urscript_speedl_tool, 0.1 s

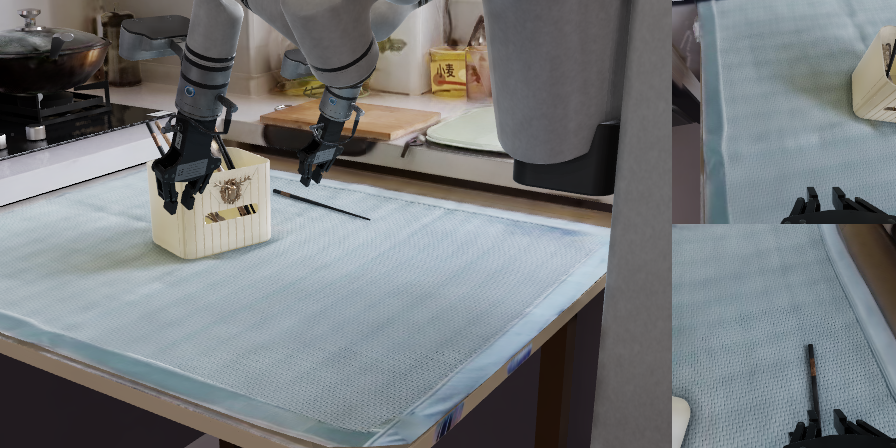R -47 461 1629, -30 90 30, 70 0 72, 20. L -202 358 1157, -27 92 27, 71 -1 71, 20. Camera 511, 0 32 95, 100 1 0

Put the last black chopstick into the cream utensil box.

speedl(in_tool([-0.011, -0.004, 0.026, 0.00, 0.00, 0.00]), a=5) # right
rq_move(172) # right
speedl(in_tool([0.000, 0.000, 0.000, 0.00, 0.00, 0.00]), a=5) # left
rq_move(174) # left
